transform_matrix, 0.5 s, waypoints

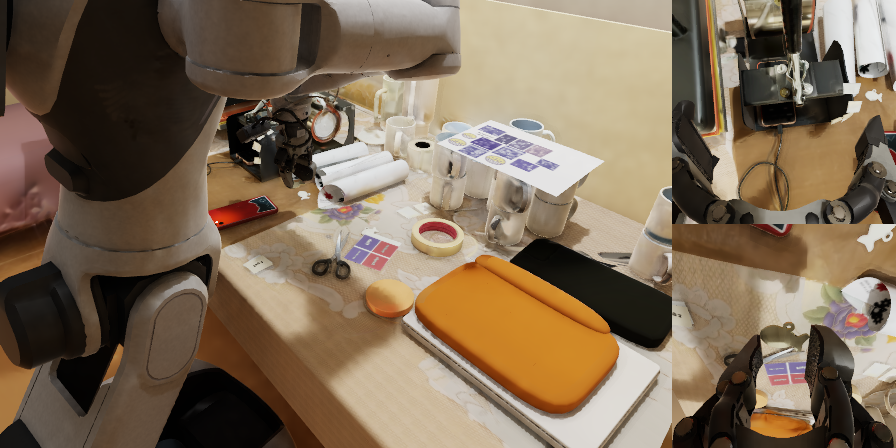R 299 23 107, 0 0 -100, 99 10 0, 37. L 359 333 232, 80 -25 -55, -28 -96 3, 120. Camera -315 -660 617, 61 56 -56, 68 -73 1
right matrix: -0.103 0.995 0.004 0.299 0.995 0.103 0.003 0.023 0.002 0.004 -1.000 0.107; gripper: 0.037
left matrix: 0.537 -0.279 0.796 0.359 -0.134 -0.960 -0.247 0.333 0.833 0.026 -0.553 0.232; gripper: 0.120

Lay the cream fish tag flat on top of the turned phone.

right matrix: -0.118 0.993 -0.004 0.257 0.993 0.118 0.006 0.085 0.007 -0.003 -1.000 0.097; gripper: 0.031
left matrix: 0.539 -0.279 0.795 0.359 -0.133 -0.960 -0.246 0.334 0.832 0.027 -0.554 0.231; gripper: 0.121
